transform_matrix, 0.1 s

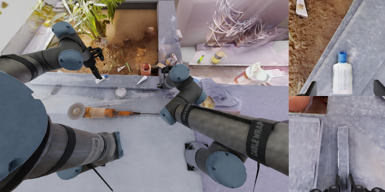R 437 -126 23, 25 1 -97, 7 -100 1, 16. L 496 352 97, 0 0 -100, -84 -54 0, 87. Camera 116 4 648, 37 3 -93, 3 -100 -2
right matrix: 0.964 0.073 0.254 0.437 0.072 -0.997 0.014 -0.126 0.255 0.005 -0.967 0.023; gripper: 0.016
left matrix: 0.537 -0.844 -0.002 0.496 -0.844 -0.537 0.002 0.352 -0.003 0.000 -1.000 0.097; gripper: 0.087

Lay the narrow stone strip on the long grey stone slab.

right matrix: 0.964 0.073 0.255 0.438 0.072 -0.997 0.016 -0.125 0.256 0.003 -0.967 0.042; gripper: 0.000
left matrix: 0.536 -0.844 -0.002 0.496 -0.844 -0.536 0.003 0.352 -0.003 0.000 -1.000 0.097
